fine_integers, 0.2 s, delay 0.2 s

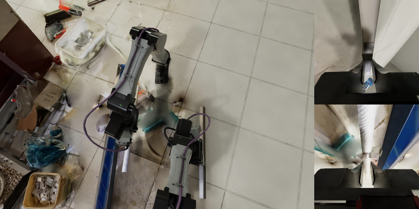R 125 -92 86, -1 -2 -100, 100 -4 -1, 20. L -187 92 50, -65 6 -76, -76 1 65, 20. Camera 1 162 886, 2 -37 -93, -100 -5 0
12502,-9225,8565,22623,21658,-300,1979,-18650,9186,5011,17962,-18618,-7264,2003

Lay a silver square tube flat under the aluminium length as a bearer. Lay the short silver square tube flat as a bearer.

12668,-2296,3104,22278,22050,-49,0,-22152,9172,3611,16819,-16710,-8357,0
